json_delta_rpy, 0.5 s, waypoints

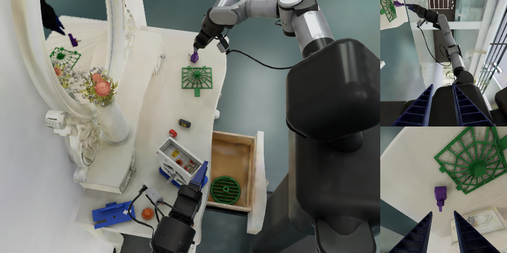R 380 -635 105, 25 -14 -96, 48 88 0, 40. L 287 28 375, -22 -98 0, 0 0 100, 36. Camera 280 334 1124, 7 -49 -87, -99 -14 0

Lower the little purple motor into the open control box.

{"right": {"position": {"x": 1.4, "y": -7.1, "z": -3.3}, "rotation": {"roll": -0.7, "pitch": 0.5, "yaw": -0.3}}, "left": {"position": {"x": 0.0, "y": 0.1, "z": -0.1}, "rotation": {"roll": 0.0, "pitch": 0.1, "yaw": 0.0}}}
